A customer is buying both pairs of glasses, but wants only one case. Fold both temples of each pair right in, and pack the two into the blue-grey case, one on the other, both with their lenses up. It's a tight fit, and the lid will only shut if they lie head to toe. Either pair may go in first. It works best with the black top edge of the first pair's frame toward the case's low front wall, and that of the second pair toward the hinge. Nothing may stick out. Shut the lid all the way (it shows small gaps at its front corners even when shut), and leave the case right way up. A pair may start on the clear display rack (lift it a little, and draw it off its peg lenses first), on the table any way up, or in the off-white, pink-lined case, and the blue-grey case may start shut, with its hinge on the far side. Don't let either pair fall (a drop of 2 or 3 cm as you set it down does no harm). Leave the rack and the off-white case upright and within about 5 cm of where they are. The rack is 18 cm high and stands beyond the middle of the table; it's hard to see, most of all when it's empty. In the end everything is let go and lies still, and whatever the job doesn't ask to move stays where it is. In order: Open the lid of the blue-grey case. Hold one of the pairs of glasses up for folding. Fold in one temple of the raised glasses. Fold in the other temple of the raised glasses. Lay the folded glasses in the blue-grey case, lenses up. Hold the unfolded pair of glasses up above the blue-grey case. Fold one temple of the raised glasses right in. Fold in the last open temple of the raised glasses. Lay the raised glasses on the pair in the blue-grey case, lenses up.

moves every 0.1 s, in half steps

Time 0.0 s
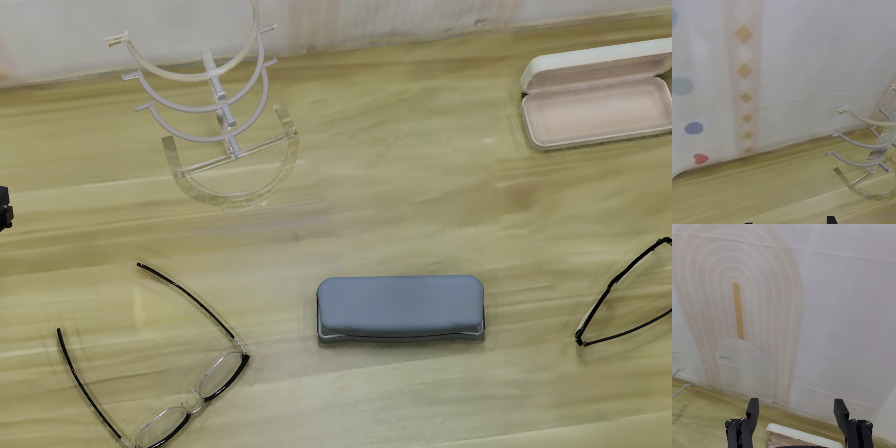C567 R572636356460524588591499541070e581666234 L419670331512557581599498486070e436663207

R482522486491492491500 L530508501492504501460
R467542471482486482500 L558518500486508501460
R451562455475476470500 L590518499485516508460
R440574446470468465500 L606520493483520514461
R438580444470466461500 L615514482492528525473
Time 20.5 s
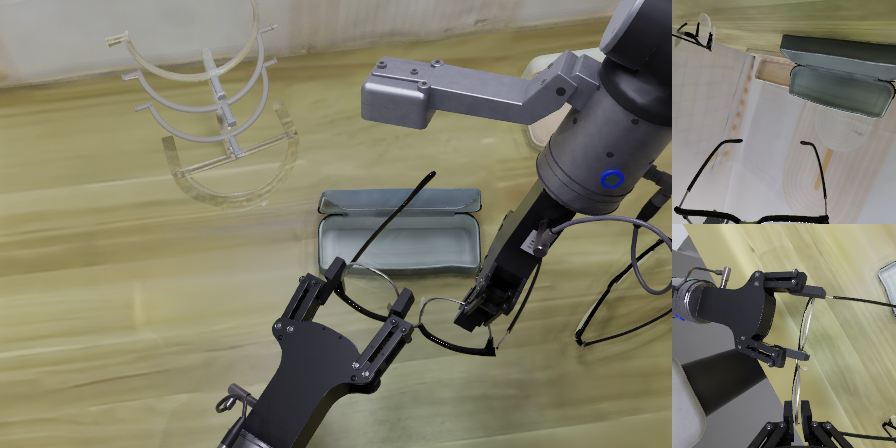C567 R522657299467589467539544581011e613578286 L506663308554497584419526553055e409645202

R500500500500500500511
hold
hold
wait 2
R504492504
R507482507
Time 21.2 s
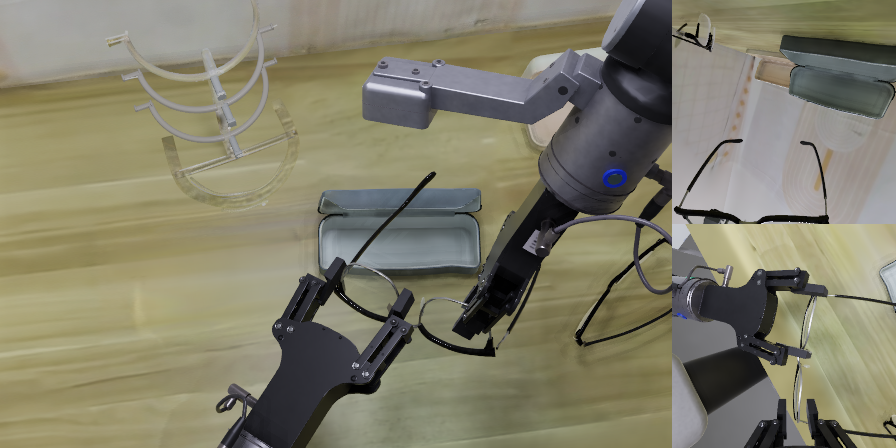C567 R522656298467588466539545580018e613578286 L506663308554497584419526553055e409645202

R512468515
R516460520
R524486520490504505482e503478488
R530514517477508512482
R535528512469510515493
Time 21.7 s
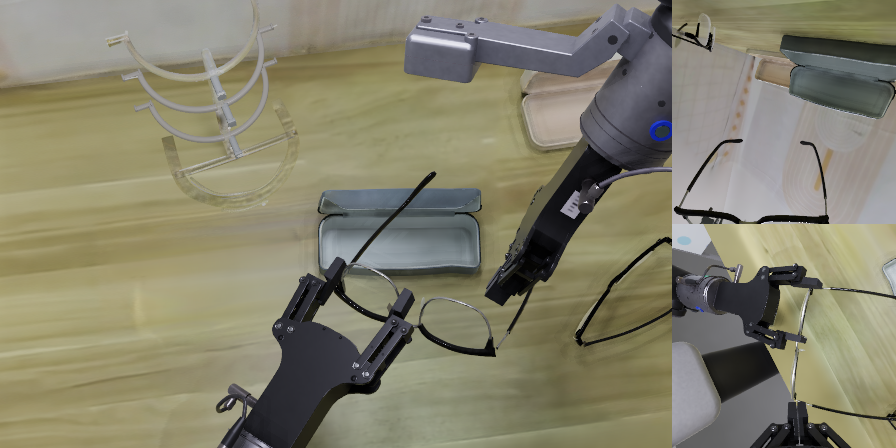C567 R527653301461582458537556574000e614575284 L506663308554497584419526553055e409645202

R535530510469510515500
R535532510469510515500e499516508
R535532510469510515500e493518513
R535534509469508513500
R531536505469508513500
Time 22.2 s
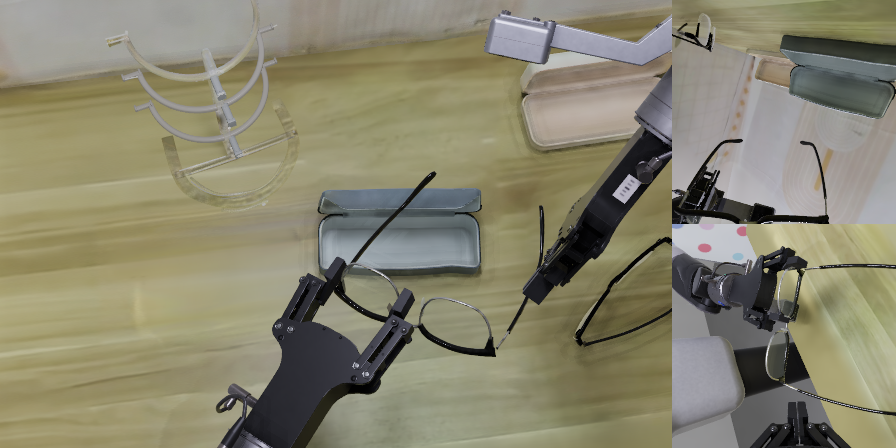C567 R535658302446559440529580552000e614581286 L506663308554497584419526553055e409645202

R527550493482506506500
R522562484e516542494
R486544501e493540511
R450526523
R438516524
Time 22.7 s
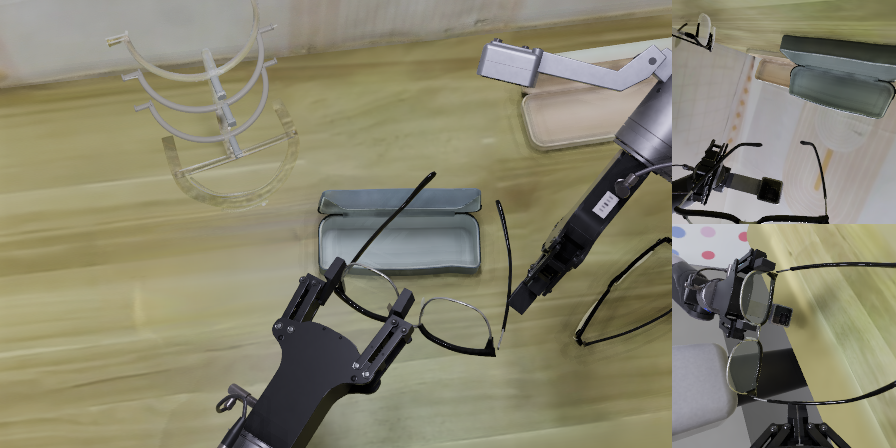C567 R531668304443555439529583548000e610589290 L506663308554497584419526553055e409645202

R441514514
R441506496
R438498484
R453494475
R471494475
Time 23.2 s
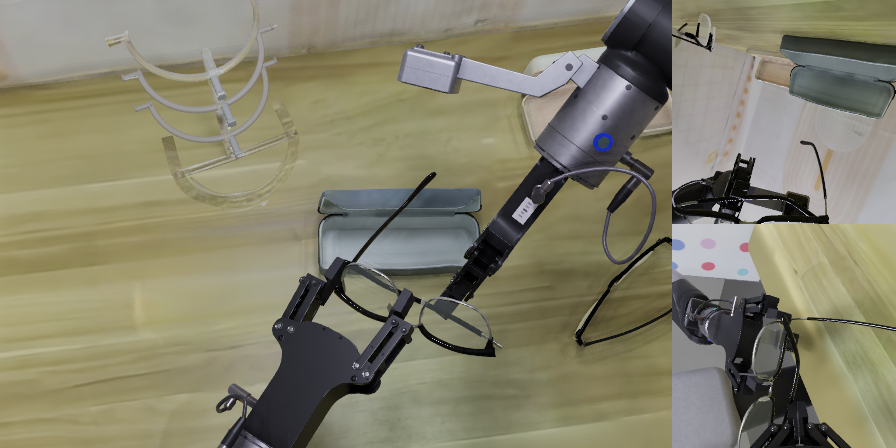C567 R518669303444556440530582548000e605591295 L506663308554497584419526553055e409645202

R488496485
R490492485e494492503
R493492487e494492503
R493494489
R493494489
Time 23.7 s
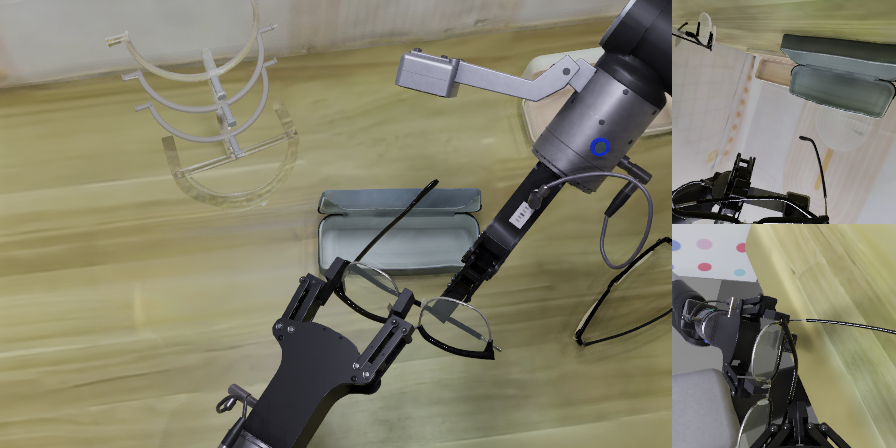C567 R518669302444557440531582549000e604590295 L506662308554496584419526553055e409645202

R493494489
R493492491
R493492491
R493494491
R493494491
R493494491
R493494491
R493494491
R488490485
R484486480494496505500
R485474493494496505500
R485464510494496505500
R464476538e452488525 L498508500
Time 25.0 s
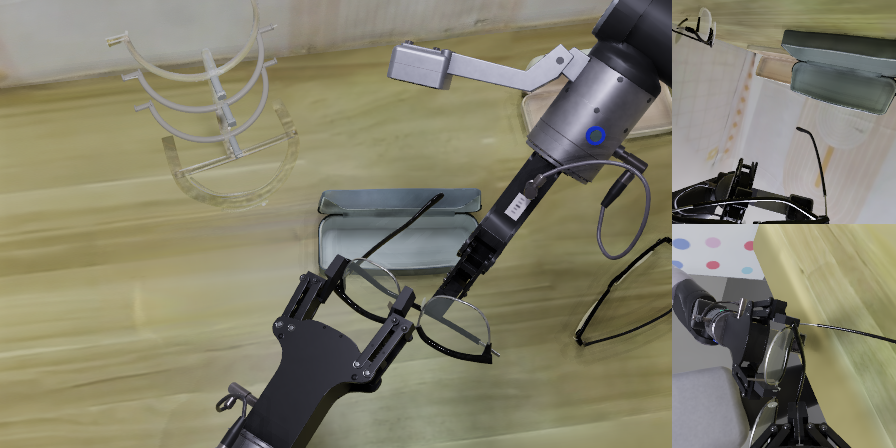C567 R515665303444554437529584547000e601589296 L506662308554496584419526553055e409645202

R447496556e429500535 L500510500
R446522564 L500504500
R442528564
R442532558
R445536552
